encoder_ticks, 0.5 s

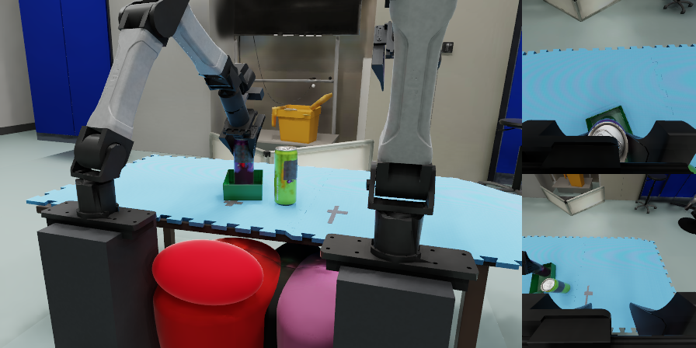R joints 1 73 72 -42 0 -1, 336 -247 314, 73 1 -69, 2 -100 1, 73. L joints -11 120 83 -15 -5 -6, 492 163 115, 62 -3 -79, -6 -100 -1, 55. Camera -533 -229 346, 92 30 -26, 31 -95 0
2056,2878,2869,1565,2050,2039,73,1920,3413,2995,1874,1988,1978,55

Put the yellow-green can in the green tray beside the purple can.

2056,2878,2869,1565,2050,2039,73,1919,3406,2986,1870,1990,1983,74
